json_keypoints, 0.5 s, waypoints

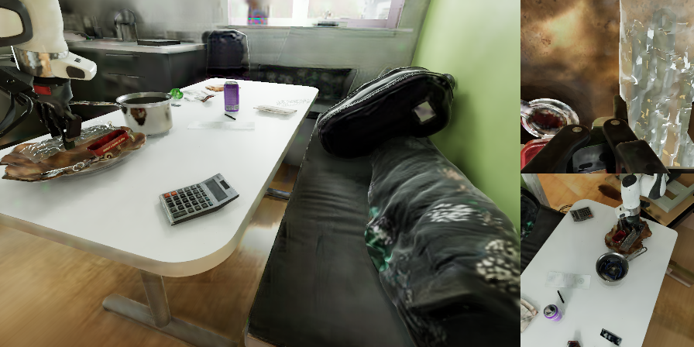R 385 228 64, -6 22 -97, -24 94 23, 42. Camera 266 -512 321, 66 56 -50, 66 -75 3
{"arm": {"points": [392.8, 202.1, 181.3, 392.7, 199.1, 57.4, 377.7, 257.4, 71.4]}}

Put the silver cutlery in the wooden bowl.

{"arm": {"points": [383.7, 200.8, 160.0, 379.0, 216.2, 40.6, 373.6, 236.3, 45.4]}}
